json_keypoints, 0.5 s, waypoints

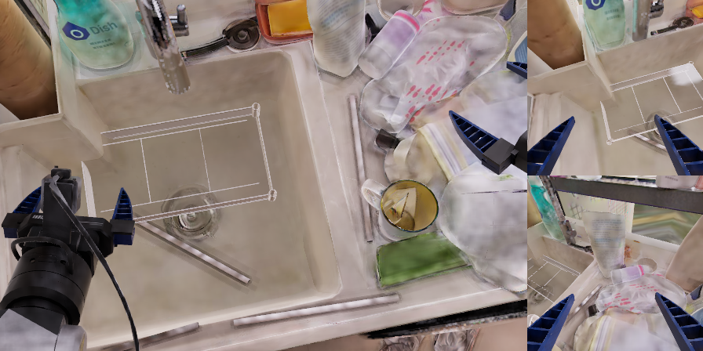R 435 -318 194, 78 45 -43, 49 -87 -1, 102. L 433 236 81, 77 -12 -63, -23 -97 -9, 102. Camera 188 22 910, 26 -5 -96, -19 -98 0
{"right": {"points": [341.5, -371.5, 246.2, 405.0, -264.4, 194.9, 465.4, -370.6, 193.6]}, "left": {"points": [340.4, 251.3, 156.2, 418.6, 177.1, 75.5, 446.7, 295.5, 86.4]}}

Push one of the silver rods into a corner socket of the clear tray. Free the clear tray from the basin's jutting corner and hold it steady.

{"right": {"points": [357.7, -288.6, 228.7, 402.8, -185.4, 161.1, 467.5, -270.7, 158.8]}, "left": {"points": [341.4, 257.5, 136.7, 410.1, 192.4, 45.0, 445.1, 293.8, 63.9]}}
